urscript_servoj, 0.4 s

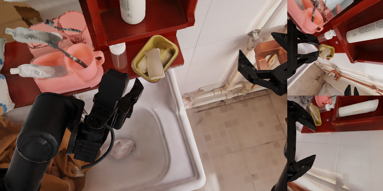R joints -3 -9 -30 -148 7 70 52, 483 -344 177, 94 23 -26, 25 -97 4, 95. L joints -43 20 -28 -122 109 82 74, 464 -22 132, 65 -46 -60, -62 -78 -8, 24. Camera 166 17 902, 30 -8 -95, -24 -97 0
servoj([-0.0531, -0.1586, -0.5228, -2.5862, 0.1276, 1.2248, 0.9021]) # right
rq_move(0) # right
servoj([-0.7461, 0.3463, -0.4888, -2.1265, 1.9037, 1.4259, 1.2939]) # left
rq_move(191) # left

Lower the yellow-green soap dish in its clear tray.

servoj([-1.1159, 0.1557, -0.8457, -1.6641, 1.8987, 1.3990, 1.2267]) # left
rq_move(193) # left
